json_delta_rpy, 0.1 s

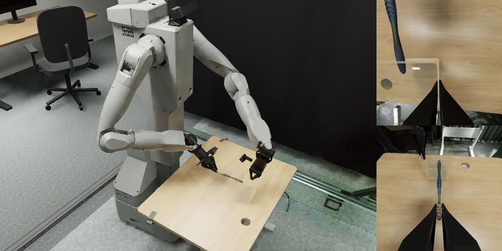R 397 -136 117, 79 -3 -62, -4 -100 0, 11. L 592 -79 95, -26 -4 -97, 2 100 -5, 3. Base. Camera 918 -1411 1347, -39 73 -56, 88 48 0

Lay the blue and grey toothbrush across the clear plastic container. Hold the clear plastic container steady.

{"right": {"position": {"x": 14.6, "y": -1.6, "z": -0.5}, "rotation": {"roll": 0.0, "pitch": 0.2, "yaw": 0.4}, "grip": 0.00}, "left": {"grip": 0.00}}
